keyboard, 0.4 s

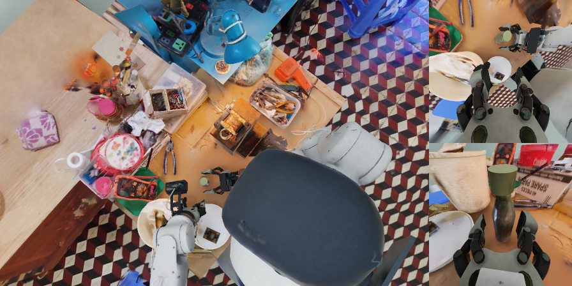R -45 1343 60, -99 7 -11, -11 0 99, 71. L -67 1160 -23, 17 91 37, 96 -24 15, 51. Camera 1420, 0 99 16, 100 0 0

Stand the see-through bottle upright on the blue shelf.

R> a1 r1 w1 x70 L> x1
